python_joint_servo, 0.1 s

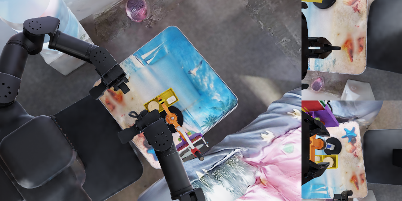R joints -68 -47 91 -118 22 -9 82, 340 -110 246, 2 0 -100, 14 99 0, 71. L joints -50 45 -84 -99 -43 -30 -67, 349 132 106, 1 -6 -100, -1 100 -6, 12. Camera 313 -153 1497, 7 9 -99, 78 -62 0
right.servo_j([-1.188, -0.825, 1.581, -2.065, 0.387, -0.166, 1.427])
right.gripper.move(0.071)
left.servo_j([-0.868, 0.785, -1.474, -1.721, -0.743, -0.522, -1.170])
left.gripper.move(0.012)

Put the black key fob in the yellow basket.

right.servo_j([-1.190, -0.862, 1.577, -2.105, 0.383, -0.165, 1.431])
right.gripper.move(0.072)
left.servo_j([-0.882, 0.758, -1.470, -1.690, -0.742, -0.537, -1.160])
left.gripper.move(0.000)
